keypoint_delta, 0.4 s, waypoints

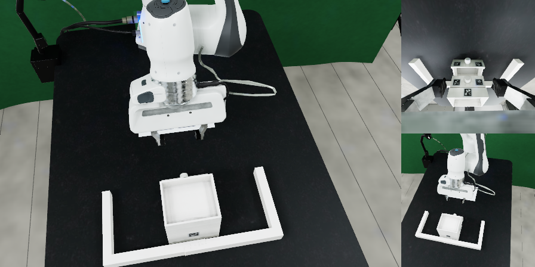R -43 637 416, 6 94 -34, 99 0 17, 71. Camera 776, 0 83 55, 100 0 0

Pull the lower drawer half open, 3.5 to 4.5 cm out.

done
